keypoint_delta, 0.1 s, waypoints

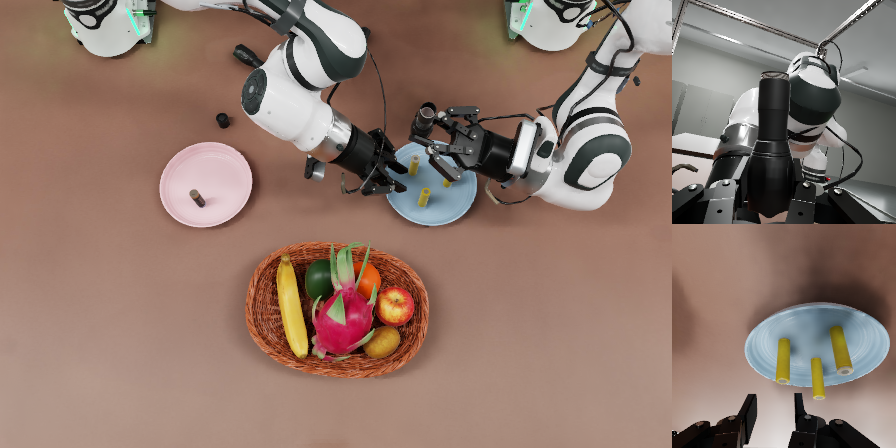R 108 926 415, 69 72 -10, 11 4 99, 36. L 129 776 441, -92 -31 23, 30 -19 94, 37. Camera 1050, -2 94 33, 100 2 0

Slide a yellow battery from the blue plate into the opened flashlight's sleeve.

R521518502498501493505496501 L501501500488505463510491533
